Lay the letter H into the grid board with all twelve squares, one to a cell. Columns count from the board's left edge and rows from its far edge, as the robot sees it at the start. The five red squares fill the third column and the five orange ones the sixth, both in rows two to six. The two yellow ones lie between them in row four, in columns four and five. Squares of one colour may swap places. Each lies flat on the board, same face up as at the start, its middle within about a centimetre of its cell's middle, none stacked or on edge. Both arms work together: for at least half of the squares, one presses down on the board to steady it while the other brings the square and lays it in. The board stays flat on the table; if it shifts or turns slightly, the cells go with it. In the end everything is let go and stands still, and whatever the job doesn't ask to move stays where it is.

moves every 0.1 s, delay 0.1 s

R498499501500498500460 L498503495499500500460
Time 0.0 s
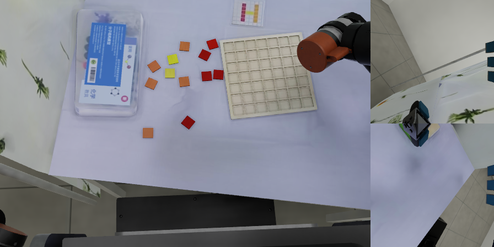C574 R624702301501600497495503600142e607626311 L388699321501561579497421561145e405699245

R495499502500497500460 L495506490498500500460
R494499503500497500460 L494507489497500500460
R494499503500497500460 L495507490497500499460e492506476
R494499503500497500470 L495506490497500499500e490506471
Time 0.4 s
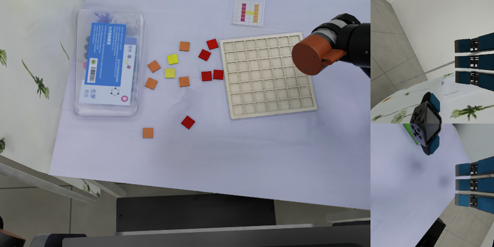C574 R622701302502600497491503600051e605626310 L386701317502563578496423563051e404699242

R496500502500497500466 L497506490497501500494
R496500502501497500500 L496506491498500500490
R495499502500497500500e489496497 L495507490497500500500
R495499503500496500500e488497497 L495507489e491503478
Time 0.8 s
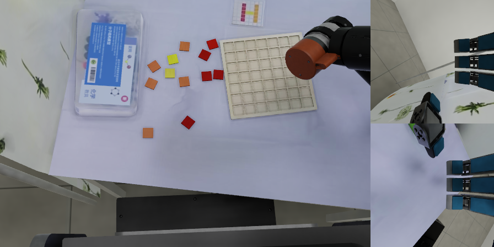C574 R620701303502600497486503599017e602626310 L384704313503566575496425566047e401701234

R495498504501496500500 L494506489498500500500e490503475
R494498502500497500500 L496508488496501499500
R496499502500497500500 L496506491
R496500502500497500500 L496505491498499500500
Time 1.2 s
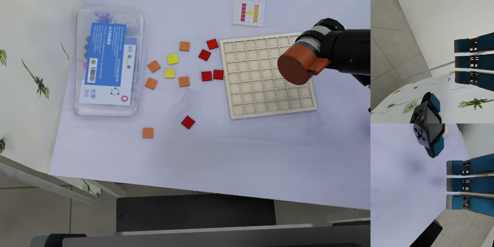C574 R618701304502600497480503598017e598625309 L382707308504569572495428569047e398702226

R495499502500497500500 L495506490497500500500
R495499503500497500500 L494507490497500500500e491500483
R495499503501497500500 L494507489497500500500e491500482
R495500502501496500500 L496507488497501499500
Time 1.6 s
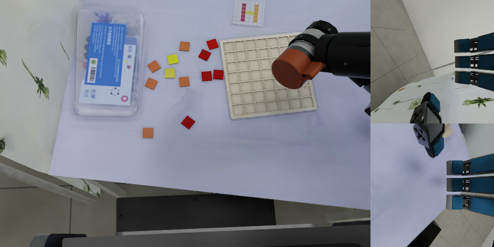C574 R615700305502600498476502597017e596625308 L380710303504572569495431572047e396702222

R496500502500497500500 L496505492
R496499502500498500500 L496505491498499500500
R496499502500498500500 L496505488496499499500
R497500502500497500500 L496505488496500499500e495498484
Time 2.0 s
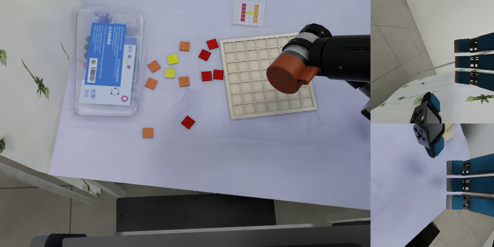C574 R614700306502600498472502596017e594625307 L378712300505574567494434575047e395702218

R497500502 L495505488497500499500e493498484
R496499502500498500500 L496505487497500499500
R496499502500497500500e492497497 L496505488497500499500
R496500502500497500500 L496505488497500499500
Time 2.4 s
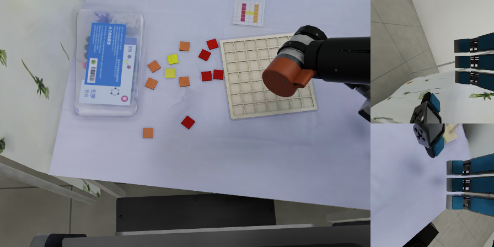C574 R612700306502600498468503595017e592625307 L377714294506578563493438578047e393701212

R498499502 L496503491
R498499501500498501500 L496503491498500500500
R497500502500497501500 L496505489497499499500
R497500502 L496505488497499499500
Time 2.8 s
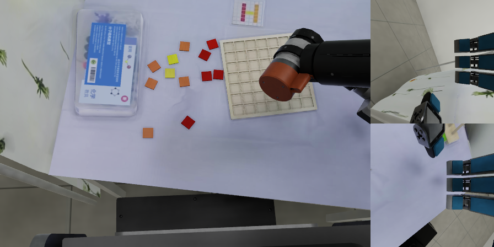C574 R611699307501600498465502594017e590624306 L375715290507580560492440580048e393701210

R496499502500498500500 L496505488497500499500
R496499502500497500500 L495505488497500499500
R497500502500497500500 L495505488496500499500
R497500502500497500500 L496505488496500499500
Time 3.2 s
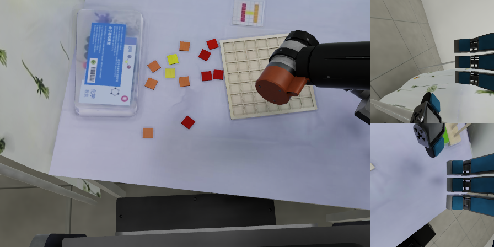C574 R610699308501600498461502592017e589624305 L374718284509582556490445583048e392700206

R497500501 L497503491
R497499501501498500500 L499503491498500499500
R497499502501497500500 L500504488497500498500
R497499503500497500500 L501503487496500498500
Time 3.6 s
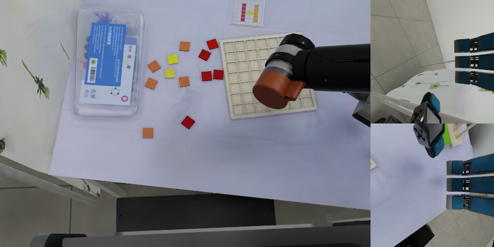C574 R609699308502600499458502591017e587624305 L373719280510584553490448585048e391699203

R496500503500497500500 L501503487496501498500e499496486
R496500502 L501504486497501499500e497496487
R497499502500497500500 L502504486496501499500
R497500502 L501503490497501498500
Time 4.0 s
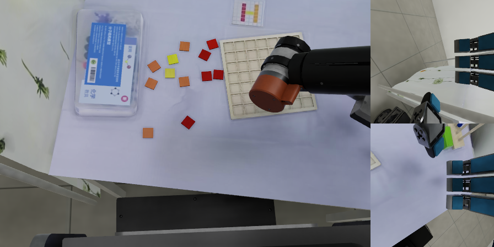C574 R607699309502600499453502588017e586624304 L374721273514587547489454588048e391698198

R497500502500498500500 L501503490497500499500
R497500502500497500500 L501503488496500499500
R497499502500497500500 L501503487497501498500
R496499502500497500500 L501503487497501498500
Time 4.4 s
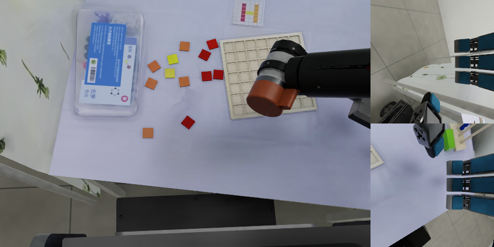C574 R606699310502600499450502587017e585624303 L375722269516589543489458590048e392697195

R496500502500497500500 L501504486496501498500
R497500502500497500500 L501504486496501498500
R498500501 L501503490497500499500
R497500501500498500500 L504502491498501499500
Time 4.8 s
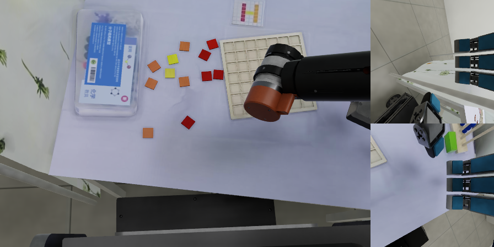C574 R604698311502600499447502585017e583624303 L375724263520590538489464592048e392695191

R497499502500497500500 L507501490497502498500
R497499502500497500500 L508502490496502498500
R497500502501497500500 L508502489497502498500
R497500502 L508502489497502497500
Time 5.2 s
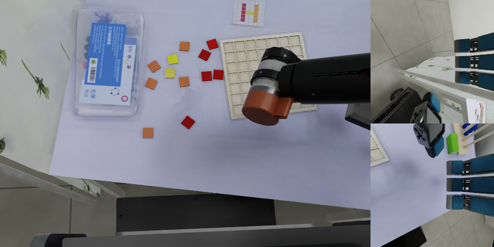C574 R603698312502600499443502582017e582624302 L379724259524591533491468594048e393694189

R497499503500498500500 L509502490497502498500
R497500502500497500500 L509502490497502498500
L505501493
R498500501500498500500 L505501493498501499500
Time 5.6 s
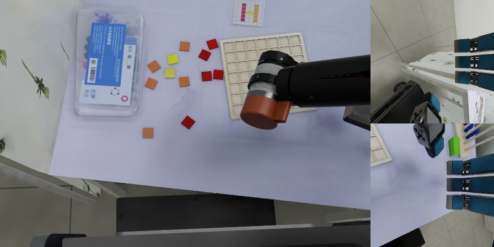C574 R602698312502600499440502580017e582624302 L382725255528592529492472596048e394693186

R498499502500497500500 L508501491497502498500
R498500502 L508502490497502498500
R497500502500498500500 L508502489497502498500
R497500501500497501500 L509502489497502497500
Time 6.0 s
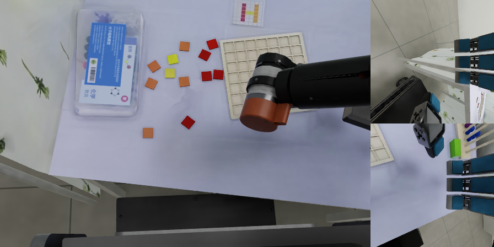C574 R601698313502600499437502578017e582624302 L386726251532592524494477597048e395691184

R497500502500497501500 L508502490497502497500
R498499503500497500500 L508502490496502498500
L505501493
R498500501500499500500 L506499495499502498500
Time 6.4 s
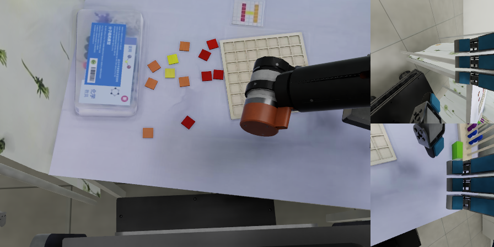C574 R600698314501600499434501576017e582624302 L389726247535592519496481598048e396690182

R497500502500498500500 L511499494498502497500
R497500501500497500500 L512499494498502497500
R497500502500497500500 L511499493498502496500
R498500502500497500500 L511499493498502496500
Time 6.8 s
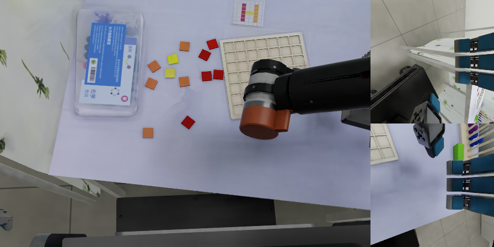C574 R599698315502600499432501573017e582625302 L394726245540590516498483599048e398690181

R498500501500497500500 L512499494498502497500
R498500502 L510499495498502497500
R498500502500498500500 L510499494498502497500
R497500502500497500500 L512499493498502497500
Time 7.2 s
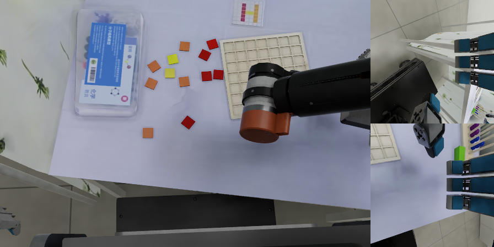C574 R598698316502600499429502570017e582626302 L399725242545588512500486599048e400689180

R497500502500497500500 L512499493497502497500
R498500501500497500500 L511499494497502497500
R498500502500497500500 L511499494498502496500
R497500502500497501500 L512499493498502496500
